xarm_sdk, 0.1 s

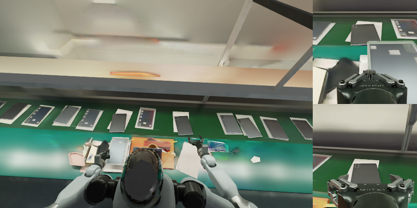R 500 -380 189, 92 13 -36, 14 -99 0, 100. L 363 393 82, 81 1 -59, 1 -100 0, 3. Camera -111 -39 1274, 67 1 -74, 5 -100 2
right.set_servo_cartesian([499.6, -380.4, 189.3, -179.9, -68.6, 7.8])
right.set_gripper_position(839)
left.set_servo_cartesian([362.8, 393.1, 82.0, -179.9, -54.0, 0.7])
left.set_gripper_position(24)

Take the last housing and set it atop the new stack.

right.set_servo_cartesian([472.7, -396.7, 181.2, -180.0, -66.0, 8.3])
right.set_gripper_position(850)
left.set_servo_cartesian([338.6, 399.5, 49.9, -179.7, -51.3, 1.1])
left.set_gripper_position(0)
